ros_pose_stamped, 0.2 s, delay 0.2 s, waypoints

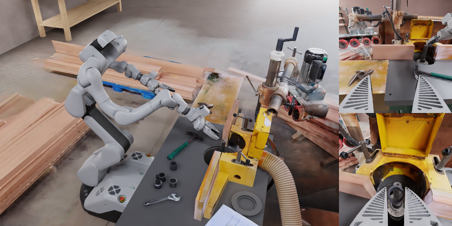R 735 -52 174, 74 17 -65, 21 -98 -1, 44. L 331 250 198, 92 -2 -39, -2 -100 1, 119. Camera 955 -1459 1288, -29 77 -56, 94 35 0
right_pose: {position: {x: 0.7351, y: -0.0524, z: 0.1737}, orientation: {x: -0.903, y: -0.095, z: -0.415, w: 0.051}}
right_gripper: {position: 0.0439}
left_pose: {position: {x: 0.3314, y: 0.2498, z: 0.1984}, orientation: {x: 0.835, y: -0.008, z: 0.551, w: 0.009}}
left_gripper: {position: 0.1188}

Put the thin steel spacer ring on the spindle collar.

right_pose: {position: {x: 0.7660, y: -0.0495, z: 0.1677}, orientation: {x: -0.903, y: -0.094, z: -0.417, w: 0.047}}
right_gripper: {position: 0.0000}
